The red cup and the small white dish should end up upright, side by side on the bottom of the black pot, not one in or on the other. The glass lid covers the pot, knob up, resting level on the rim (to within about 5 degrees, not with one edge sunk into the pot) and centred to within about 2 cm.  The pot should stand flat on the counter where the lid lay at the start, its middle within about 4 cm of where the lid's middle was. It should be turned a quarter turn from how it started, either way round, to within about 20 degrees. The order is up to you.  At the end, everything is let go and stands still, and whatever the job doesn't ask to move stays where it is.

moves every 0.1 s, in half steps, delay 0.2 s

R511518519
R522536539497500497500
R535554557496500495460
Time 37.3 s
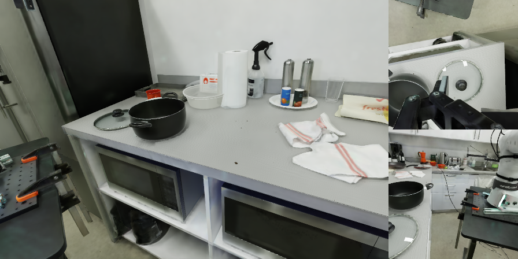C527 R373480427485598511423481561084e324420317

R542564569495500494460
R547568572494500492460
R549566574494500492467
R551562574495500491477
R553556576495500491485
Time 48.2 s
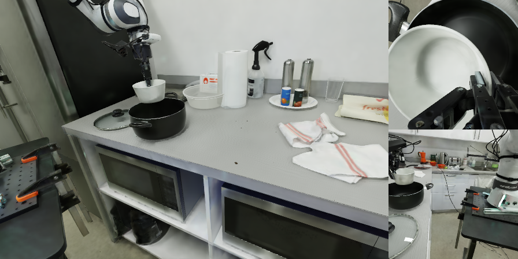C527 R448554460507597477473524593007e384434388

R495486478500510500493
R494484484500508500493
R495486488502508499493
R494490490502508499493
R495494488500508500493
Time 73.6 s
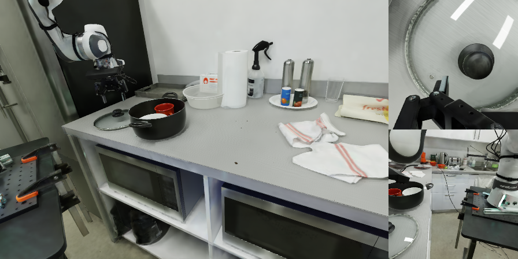C527 R395576486499600502400500491084e384438393

R499508496494506499500
R499504496496506498500
R499504496496506498500
R498504494496506501500
R498504494
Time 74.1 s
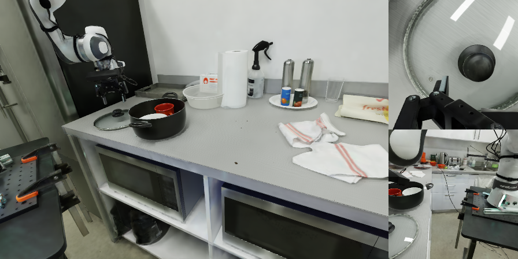C527 R395577486500600502400500492084e384439394

R499502496
hold
hold
hold
hold
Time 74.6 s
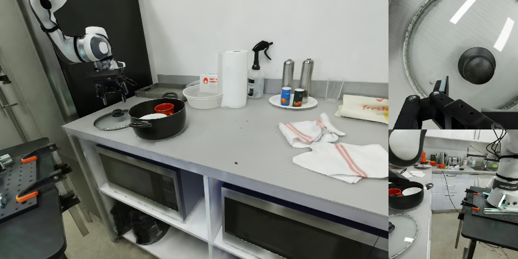C527 R395578486500600500400500494084e384440395

hold
R499520498
R502542499
R502550499
R505552503
R508542506
R509532511505498496500
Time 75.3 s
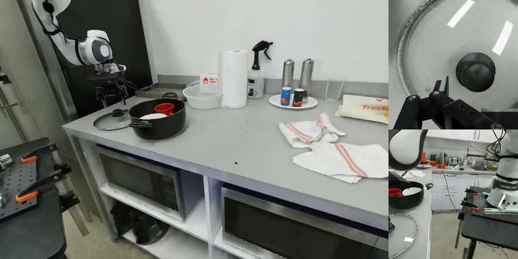C527 R394583484498600498400498495084e385442396

R507520512506498495500
R507512512506498495500
R506506510506498495500
R508504509505498496500
R508502509506500498460
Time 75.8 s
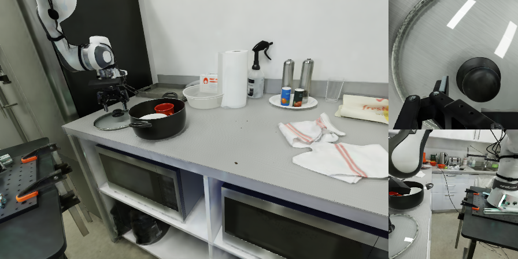C527 R394587484498600497400498494084e386445398

R508502506506500498460
R507504505505500496460
R503504500503498497460
R499502498502498499460
R497500497500500500460
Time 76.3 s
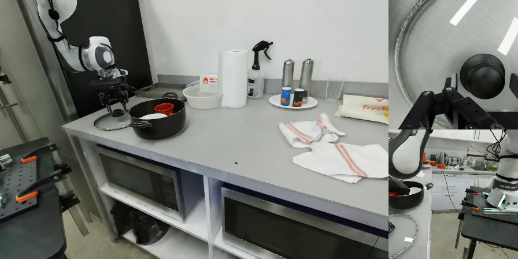C527 R396587486500600500400500494055e386445399

R499500496500500500460
R499500496500500500460
R499500496500500500460
R499500496
R499500496
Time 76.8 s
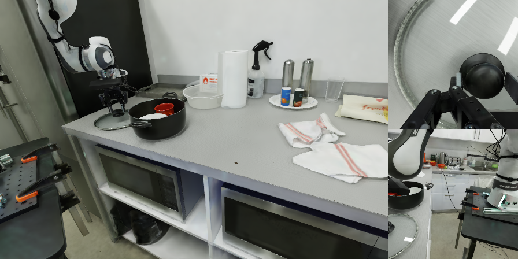C527 R396587486500600500400500494052e385444398

R499500496
R499500496
R499476496
R499454496
R499410496
R499366496
R502326490498506501490
R502352483
R507346474497504503490
R522354458497506503490
R539350450495508504490
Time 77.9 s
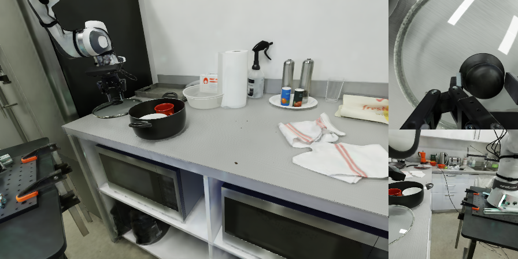C527 R397568488502600502400502498052e382436391

R555368441495510504490
R562386438497510503490
R557410440498508504490
R555434438497506505490
R558448439497506505490
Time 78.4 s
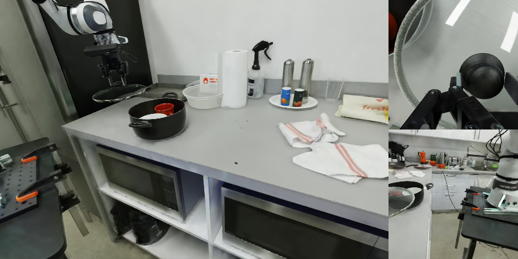C527 R409550481502600501400502507052e378427382

R559454440497506505490
R565462441498506504490
R568466438498508504490
R565468441498506504490
R566474442499506506490
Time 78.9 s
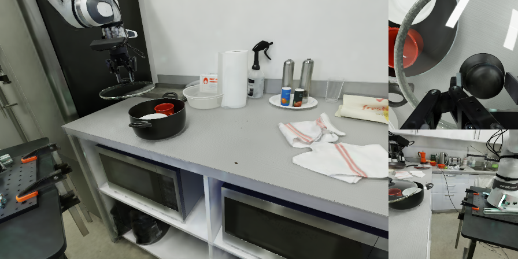C527 R423547472502600500401502515052e379425377

R566476445499506506490
R564478449501506504490
R566480451501506504490
R565482453501504504490
R563484460501504504490
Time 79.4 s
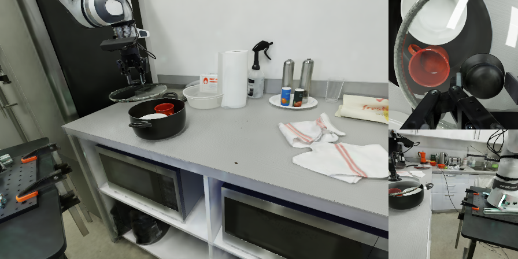C527 R437548461502600499402502522052e382425374

R545482476
R540484485504500505490
R535482495504498505490
R534482497505498506490
R533482499505498506490
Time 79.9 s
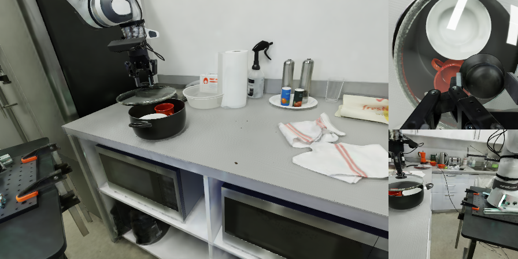C527 R447549453502600498403503526052e384425372

R531482500505496506490
R524480504504496505490
R521478506505496503490
R518478506505496503490
R519478505505496503490
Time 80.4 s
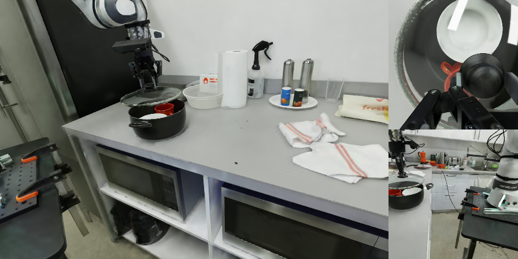C527 R451550450502600498404502527052e385426372

R524478504504496505490
R521478506504494505490
R515478508504494505490
R509478511504494505490
R505478512504496505490
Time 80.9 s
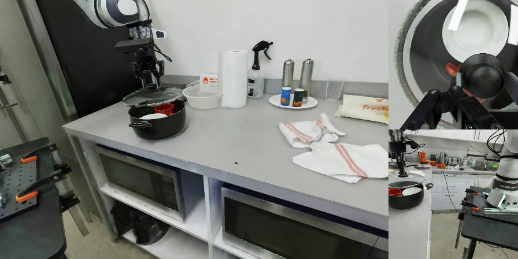C527 R454550449502600498404502527052e386426371

R505476512504496505490
R505476512504496505490
R503478510504496505490
R501484504
R496490501
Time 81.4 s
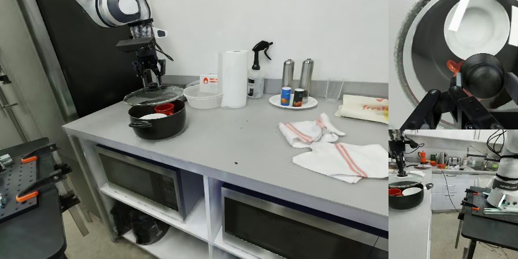C527 R455549450501600500403501526052e386426371

R494496499
R494500499
R496500498
hold
hold
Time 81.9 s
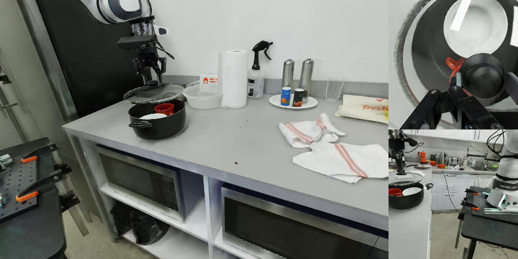C527 R455547451500600500403500525052e387427371

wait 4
R499520498
R499534498
R499546498
R502544499
R506542501
R510538502
R511534501502500493490
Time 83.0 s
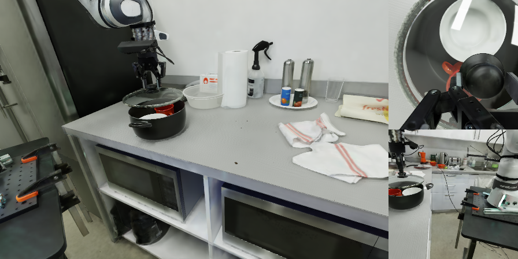C527 R453552450497600499403497525052e388428372

R513532500502500493490
R512526498501500494490
R512526498499500493490
R512526498499500493490
R513524500501500492490
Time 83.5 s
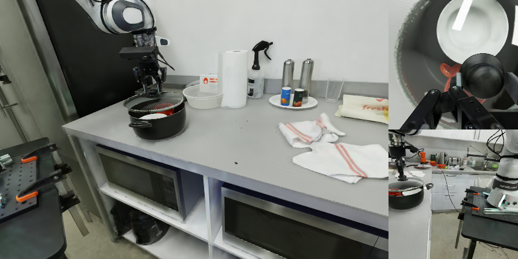C527 R453556450496600500403496525052e390429373

R513520500501500492490
R513516500501500492490
R512512498501500492490
R512510498499500493490
R510510497499500493490
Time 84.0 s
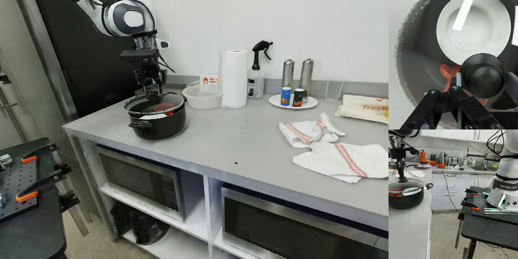C527 R453558451496600500403496525052e391430373

R507510496499502493490
R503508500
R498504501
hold
hold
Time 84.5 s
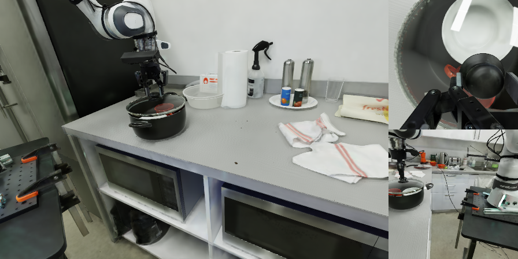C527 R455560450500600500403500525052e391430374

hold
R503498497
R503500497
R503504497
R502508499
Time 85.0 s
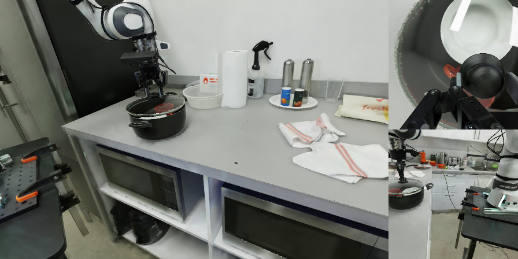C527 R455560450500600500403500525052e391430374

R500512500
R498514501
R500516503
R500514503
R500512503
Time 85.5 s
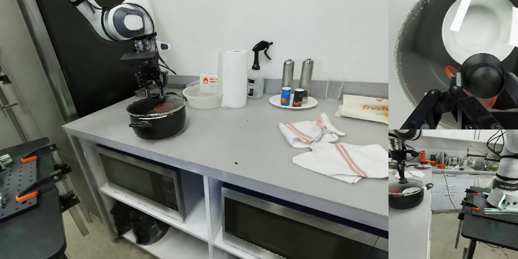C527 R455561450500600500403500525052e391431374

R500510503501500502529
R500508503501500502529
R500508503501500502529
R497510500500500503522
R496510498500500503514
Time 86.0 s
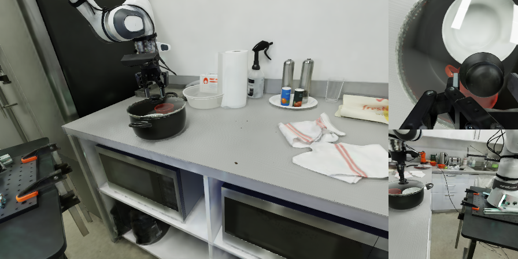C527 R455561450501600501403501525067e392431374

R496510498500500503505
R496510498
R496510498
R496510498
R497508500
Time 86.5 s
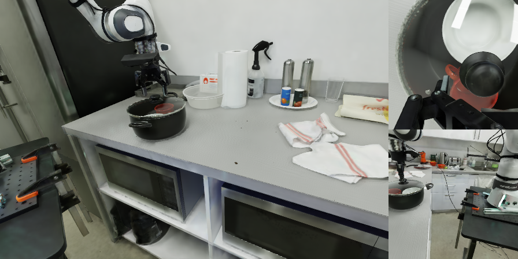C527 R455561450501600500403501525081e392431374

hold
hold
hold
R507484528
R515470552
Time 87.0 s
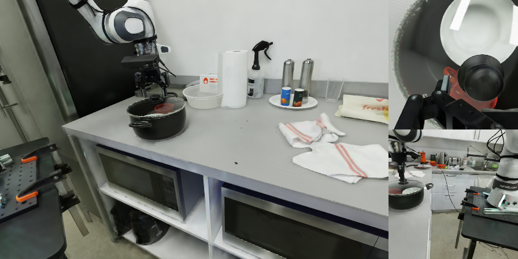C527 R455563450500600500403500525081e392432375

R513470557
R513478575
R512490586
R514498592
R518506600
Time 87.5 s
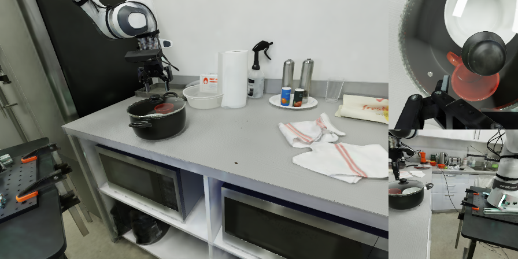C527 R458558459501600502403501525081e393434378

R522510601
R527512598
R529516598
R531520597494502499500
R532520588494500499500
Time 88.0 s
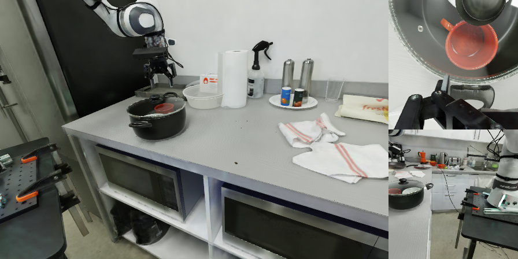C527 R460558476499600503403499525081e397443386

R528518568493500498500
R526518556493502498500
R526518546493502498500
R523516540493502495500
R521514537493502495500
